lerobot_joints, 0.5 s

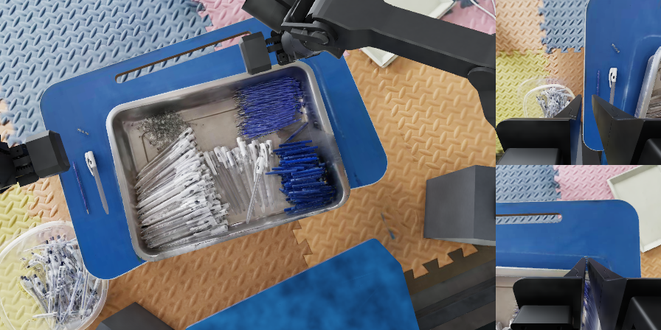R joints -22 130 116 -60 14 42, 419 -116 77, 35 -3 -94, -9 -100 0, 2. L joints 52 104 88 -67 0 -1, 366 374 119, 14 0 -99, -5 -100 -1, 13. Camera 137 81 761, 16 -7 -98, -38 -92 0
{"right_j1.pos": -21.5, "right_j2.pos": 130.5, "right_j3.pos": 115.9, "right_j4.pos": -60.2, "right_j5.pos": 13.9, "right_j6.pos": 41.8, "right_grip.pos": 2, "left_j1.pos": 51.7, "left_j2.pos": 103.6, "left_j3.pos": 88.5, "left_j4.pos": -66.9, "left_j5.pos": -0.4, "left_j6.pos": -1.4, "left_grip.pos": 15}

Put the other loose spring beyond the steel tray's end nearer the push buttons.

{"right_j1.pos": -28.3, "right_j2.pos": 126.8, "right_j3.pos": 110.8, "right_j4.pos": -59.9, "right_j5.pos": 14.4, "right_j6.pos": 44.5, "right_grip.pos": 0, "left_j1.pos": 51.7, "left_j2.pos": 103.6, "left_j3.pos": 88.5, "left_j4.pos": -66.9, "left_j5.pos": -0.4, "left_j6.pos": -1.4, "left_grip.pos": 15}
